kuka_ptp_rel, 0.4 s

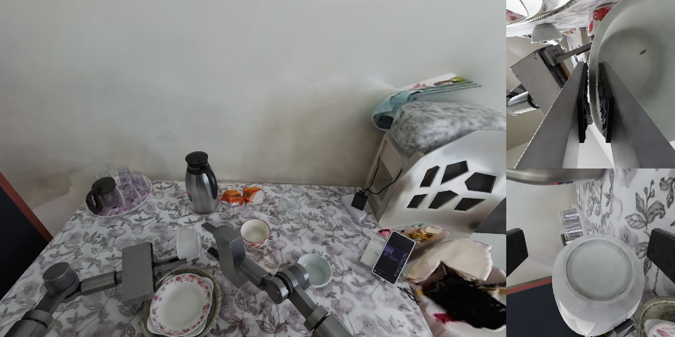R joints 123 -102 -127 -60 26 22 81, 559 148 117, 70 65 -30, -29 -13 -95, 94. L joints -93 -80 92 -80 -100 70 -75, 496 228 90, 35 -94 -4, 93 34 14, 7. Torso joints 257. Base. Camera 56 1 798, 80 0 -61, 0 -100 0

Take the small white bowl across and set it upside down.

R: PTP_REL {A1 0.59, A2 -0.35, A3 -1.42, A4 0.64, A5 -2.24, A6 -0.38, A7 3.96}
R: GRIP(93.8)
L: PTP_REL {A1 -0.01, A2 0.00, A3 -0.01, A4 -0.02, A5 -0.05, A6 0.01, A7 0.07}
L: GRIP(0.0)
